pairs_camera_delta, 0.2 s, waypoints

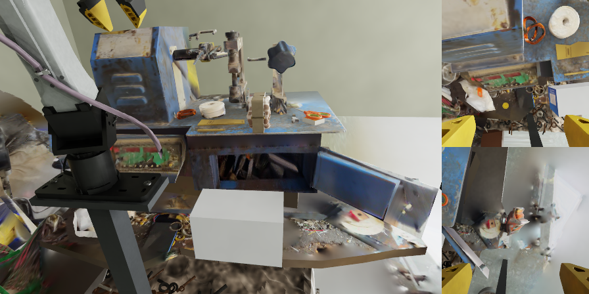R 422 -280 426, 13 58 80, 99 -15 -5, 67. L -216 -271 559, 20 63 75, 95 5 -30, 67. Camera 492, -9 -91 -41

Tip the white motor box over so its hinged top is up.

R: position x=-17 y=+13 z=-1 rotation rx=+1.8 ry=-0.9 rz=-3.7 grip=-15 | L: position x=+12 y=+10 z=-6 rotation rx=+3.3 ry=+6.4 rz=+2.9 grip=-16
